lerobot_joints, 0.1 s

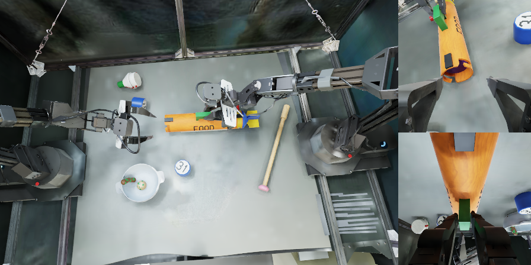R joints -27 1 40 -113 -18 97, 128 -58 90, 2 68 -73, -100 4 1, 16. L joints 32 -3 64 49 -33 -1, 111 130 76, 2 -84 -55, -91 21 -36, 60. Camera -181 -17 835, 32 -1 -95, -9 -100 -1
{"right_j1.pos": -26.5, "right_j2.pos": 1.4, "right_j3.pos": 40.1, "right_j4.pos": -113.1, "right_j5.pos": -17.9, "right_j6.pos": 96.9, "right_grip.pos": 26, "left_j1.pos": 31.9, "left_j2.pos": -3.4, "left_j3.pos": 64.0, "left_j4.pos": 49.2, "left_j5.pos": -33.4, "left_j6.pos": -0.8, "left_grip.pos": 97}

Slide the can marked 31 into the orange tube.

{"right_j1.pos": -26.5, "right_j2.pos": 1.4, "right_j3.pos": 40.1, "right_j4.pos": -113.1, "right_j5.pos": -17.9, "right_j6.pos": 96.9, "right_grip.pos": 0, "left_j1.pos": 23.8, "left_j2.pos": -8.7, "left_j3.pos": 63.1, "left_j4.pos": 46.4, "left_j5.pos": -22.7, "left_j6.pos": 5.7, "left_grip.pos": 100}
